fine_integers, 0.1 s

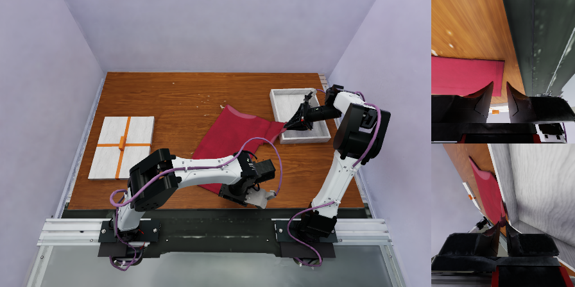R 408 -291 69, 23 73 -64, -20 -61 -77, 11. L 132 -27 44, 0 2 -100, -93 36 0, 30. Camera -118 20 844, 49 -1 -87, 0 -100 2
40812,-29140,6867,-22464,3573,-1618,1141,13219,-2677,4371,-17754,25774,200,3048

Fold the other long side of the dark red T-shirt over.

40811,-29134,6865,-22464,3572,-1616,0,13118,-2612,4326,-17746,25879,251,2962
